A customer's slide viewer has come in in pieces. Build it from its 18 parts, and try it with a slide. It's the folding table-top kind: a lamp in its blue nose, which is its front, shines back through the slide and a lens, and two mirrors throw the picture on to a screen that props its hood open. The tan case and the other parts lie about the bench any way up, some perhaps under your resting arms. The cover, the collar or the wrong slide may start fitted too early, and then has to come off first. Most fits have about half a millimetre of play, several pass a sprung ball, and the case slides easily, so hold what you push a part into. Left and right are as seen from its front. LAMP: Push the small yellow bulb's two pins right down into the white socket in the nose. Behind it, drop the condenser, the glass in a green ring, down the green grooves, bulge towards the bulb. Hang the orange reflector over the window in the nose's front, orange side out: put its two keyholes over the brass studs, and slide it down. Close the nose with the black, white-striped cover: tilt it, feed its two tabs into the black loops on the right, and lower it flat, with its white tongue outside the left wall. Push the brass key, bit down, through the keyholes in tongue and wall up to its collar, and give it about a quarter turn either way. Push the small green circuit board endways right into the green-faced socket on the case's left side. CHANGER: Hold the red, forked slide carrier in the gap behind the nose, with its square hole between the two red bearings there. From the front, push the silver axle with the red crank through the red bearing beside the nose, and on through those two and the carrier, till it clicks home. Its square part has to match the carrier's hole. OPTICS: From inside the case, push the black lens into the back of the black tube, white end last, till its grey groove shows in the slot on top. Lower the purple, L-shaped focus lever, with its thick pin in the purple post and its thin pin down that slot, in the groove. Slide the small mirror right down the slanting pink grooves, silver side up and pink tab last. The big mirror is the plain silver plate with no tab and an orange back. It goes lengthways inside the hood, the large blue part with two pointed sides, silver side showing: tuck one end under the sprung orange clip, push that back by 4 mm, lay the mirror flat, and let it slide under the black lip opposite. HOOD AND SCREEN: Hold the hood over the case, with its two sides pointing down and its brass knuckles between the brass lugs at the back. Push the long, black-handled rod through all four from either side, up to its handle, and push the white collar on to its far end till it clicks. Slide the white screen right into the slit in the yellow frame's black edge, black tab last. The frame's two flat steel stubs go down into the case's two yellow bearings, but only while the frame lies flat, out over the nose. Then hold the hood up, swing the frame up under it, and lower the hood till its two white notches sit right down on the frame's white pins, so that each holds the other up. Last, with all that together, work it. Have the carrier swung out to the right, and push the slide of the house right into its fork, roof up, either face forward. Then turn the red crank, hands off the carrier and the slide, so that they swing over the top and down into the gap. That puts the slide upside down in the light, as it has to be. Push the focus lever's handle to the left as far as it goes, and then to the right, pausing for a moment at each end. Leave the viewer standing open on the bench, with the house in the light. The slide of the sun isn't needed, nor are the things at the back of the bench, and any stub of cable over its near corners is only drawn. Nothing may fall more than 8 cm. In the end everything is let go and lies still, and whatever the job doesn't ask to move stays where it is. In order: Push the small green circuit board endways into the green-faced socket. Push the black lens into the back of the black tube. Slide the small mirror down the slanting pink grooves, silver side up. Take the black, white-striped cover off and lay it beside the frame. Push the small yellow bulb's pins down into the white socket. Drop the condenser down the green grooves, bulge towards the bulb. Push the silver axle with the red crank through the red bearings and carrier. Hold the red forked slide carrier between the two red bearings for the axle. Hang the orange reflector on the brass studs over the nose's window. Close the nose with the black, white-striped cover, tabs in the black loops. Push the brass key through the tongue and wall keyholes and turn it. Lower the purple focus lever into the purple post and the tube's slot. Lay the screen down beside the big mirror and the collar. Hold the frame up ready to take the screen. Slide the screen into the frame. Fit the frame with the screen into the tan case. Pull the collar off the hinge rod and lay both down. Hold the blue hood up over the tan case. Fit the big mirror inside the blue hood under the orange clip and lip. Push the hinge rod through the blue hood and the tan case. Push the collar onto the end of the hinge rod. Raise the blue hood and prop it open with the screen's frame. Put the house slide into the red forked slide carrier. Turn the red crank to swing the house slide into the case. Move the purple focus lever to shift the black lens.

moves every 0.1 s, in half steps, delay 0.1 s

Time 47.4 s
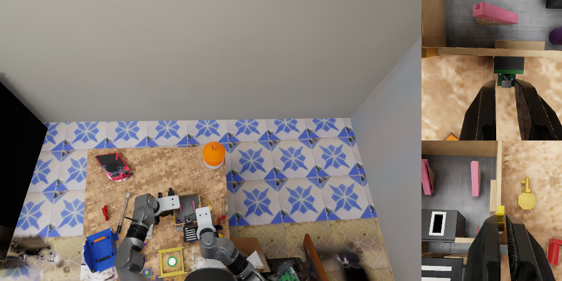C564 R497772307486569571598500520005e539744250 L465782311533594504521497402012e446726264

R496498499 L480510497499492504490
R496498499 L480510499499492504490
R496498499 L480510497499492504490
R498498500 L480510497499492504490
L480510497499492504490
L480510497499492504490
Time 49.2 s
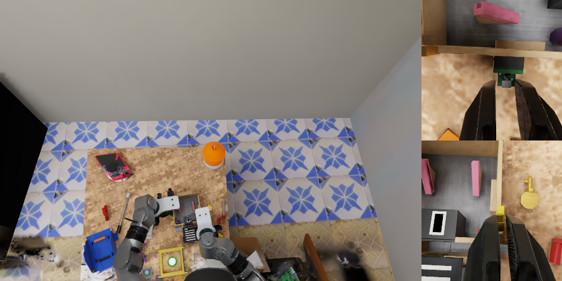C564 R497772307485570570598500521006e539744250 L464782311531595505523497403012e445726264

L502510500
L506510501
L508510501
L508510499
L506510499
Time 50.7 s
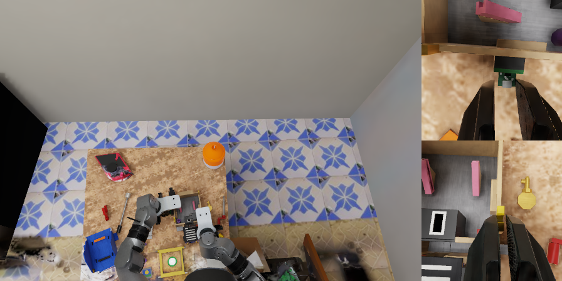C564 R497772307486570570598500520006e539744250 L465782312529595506525499403019e446726264

L484506487
L480508487
L480512485494496499500
L478514485494496499500
L476516482492494501500
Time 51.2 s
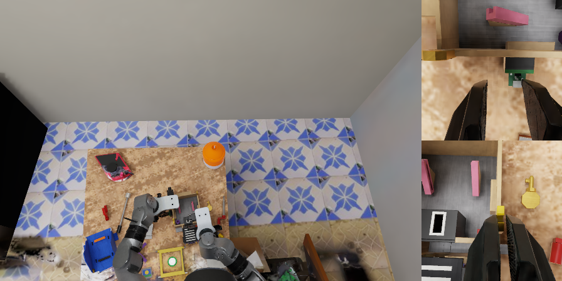C564 R496772307484570570598500522006e539744250 L464781312531595507521500402025e445726264

R504500503 L472516482492494501500
R505500505 L474516482492494501500
R505500505 L476516482493494503500
R505500505 L480516483493494503500
R505500505 L482516483493494503500
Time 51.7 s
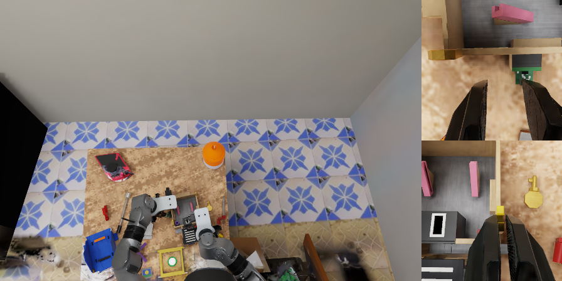C564 R496772307483570570597501523005e539744250 L462781312532595507521500402025e444725264

R505500505 L482514485493494503500
R505500505 L482514483493494503500
R505500505 L482514483492494503500
R506500503 L482514485492494503500
R506500503 L482514485492492503500
R506500503 L486514486494494501500
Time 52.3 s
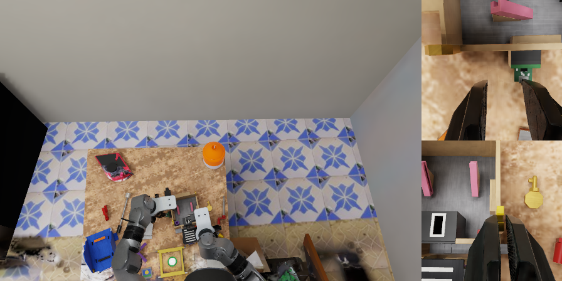C564 R496772307483570570597501523005e539744250 L462781312531595507521500402025e444725263

R504500503 L488514486494494501500
R504500503 L488514486494494501500
R504500503 L488514484494494501500
R504500503 L488514484494496501500
R504500503 L488514484494496501500
R504500503 L486514484493494503500
R504500501 L484514484492494503500
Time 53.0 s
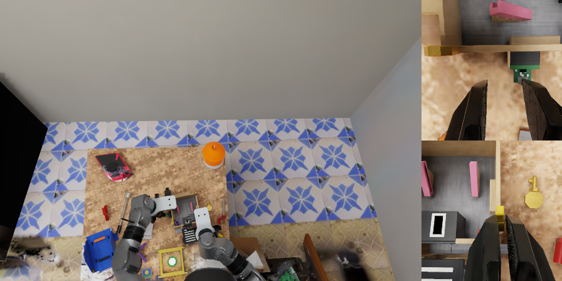C564 R496772307483570570597501522005e538744250 L462781312532595507521500402025e444725263

R504500501 L484514484492494503500
R504500501 L482516485492494503500
L484514486493494503500
L486514486493494503500
L488512486494496501500
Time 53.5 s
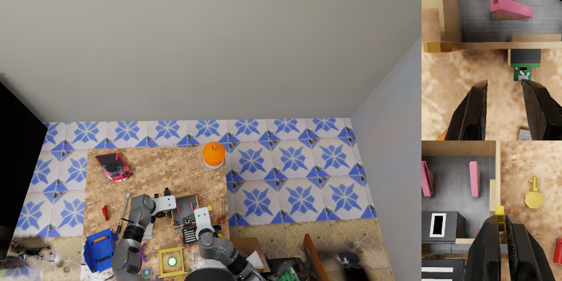C564 R496772307483570570597501522005e538744250 L462781312532595507521500402025e444725263

L486514484493494503500
L486514486493494503500
L484514486493494503500
L482516483492494503500
L484516484492494503500
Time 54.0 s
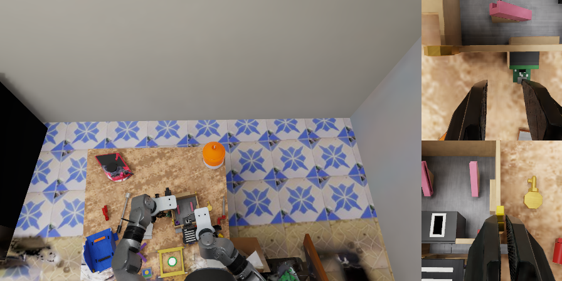C564 R496772307484570570597501522005e539744250 L462781312532595507521500402025e444725263

L486510488494494501500
L487506490496494501500
L478508485493488503500
L469510479489484504500
L467514477489484506500
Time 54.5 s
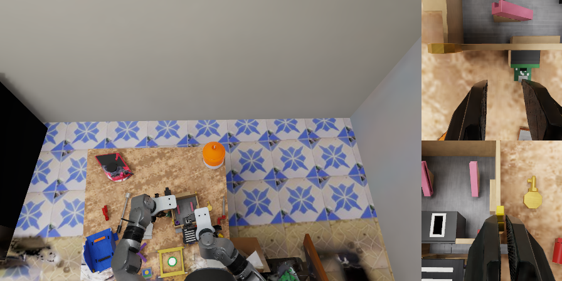C564 R496772307484570570598501522005e539744250 L461780312531595508523501403025e444725263

L469518475487486504500
L472520474489486504500
L470520471489486504500
L473518476489488504500
L481518477492492503500
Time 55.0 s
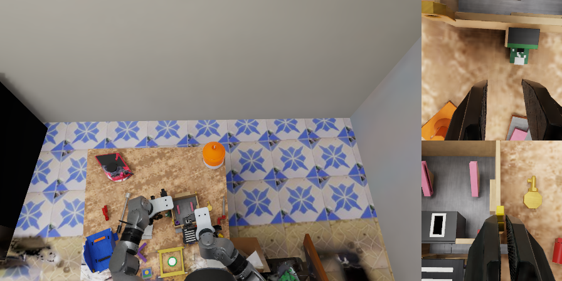C564 R496772307484570570598501522005e539744250 L458781310529596507529498404025e442726262

L485520476492494503500
L486522474493494503500
L486520474493494503500
L483518477493494503500
L485514482494494501500
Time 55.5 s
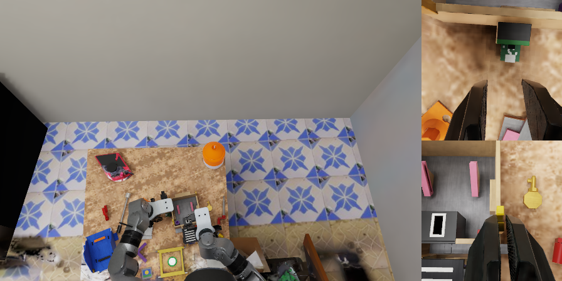C564 R496772307484570570598501522005e539744250 L458783308529596506529497404025e442726260

L482514483494492501500
L482514483493492503500
L482514483493494503500
L482514483493494503500
L482514483492494503500
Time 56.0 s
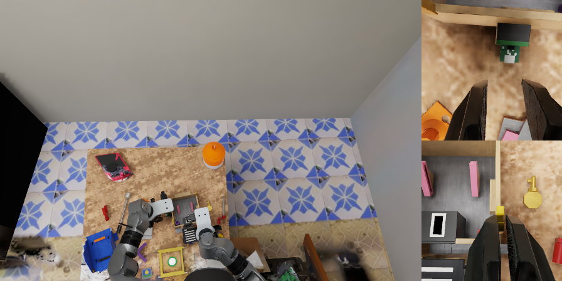C564 R496772307484570570598501522005e539744250 L459783308529595507529498404025e442726260

L482514483492494503500
L482514483492494503500
L484512484493494503500
L484512486493494503500
L484512486493494503500
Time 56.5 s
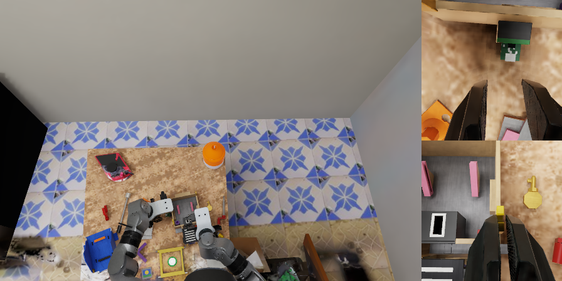C564 R496772307484570570598501522005e539744250 L458783308529596507530498405025e442726260

L482514483493494503500
L482514483493494503500
L484514484493494503500
L484514484492494503500
L484514484492494503500
L482514483492494503500
L484514484493496503500
L484514484493496503500
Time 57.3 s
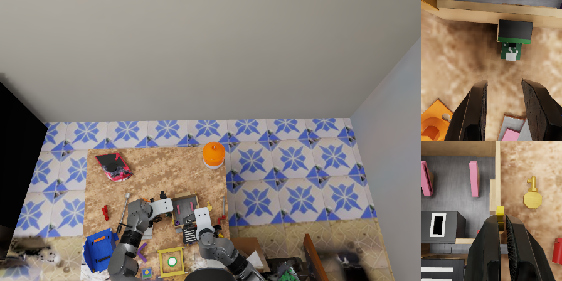C564 R496772307484570570598501522005e539744250 L458783308529596507530498405025e442726260

L484512484493494503500
L484514484493494503500
L484514484493494503500
L484514484493494503500
L485514482492494503500
